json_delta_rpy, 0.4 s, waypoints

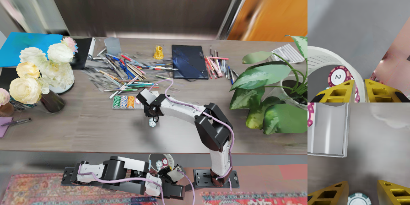R 333 -4 49, 42 4 -91, 12 -99 1, 30. L 50 -104 -92, 62 -34 -71, -72 -60 -34, 10. Camera -107 8 869, 52 -2 -86, 1 -100 2

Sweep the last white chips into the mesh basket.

{"right": {"position": {"x": -0.5, "y": 9.5, "z": -37.2}, "rotation": {"roll": 0.0, "pitch": 1.9, "yaw": 4.6}}, "left": {"grip": 0.05}}
